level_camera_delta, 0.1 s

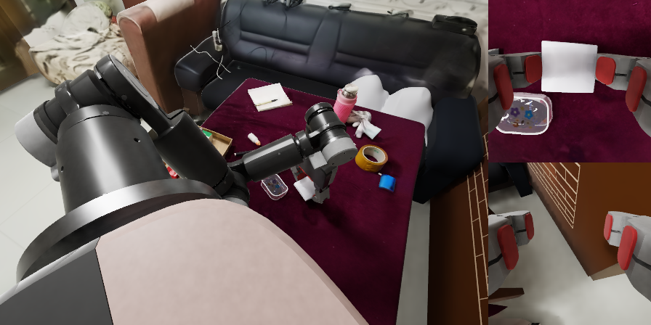R 677 735 -145, 64 66 39, 52 -1 -85, 106. L 236 731 451, 18 97 17, 50 6 -87, 56. Base. Head 58 52. Camera 776, 0 79 61, 100 0 0

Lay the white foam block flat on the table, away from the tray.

R500500499 L521509460493502498499 B500500498 E500500
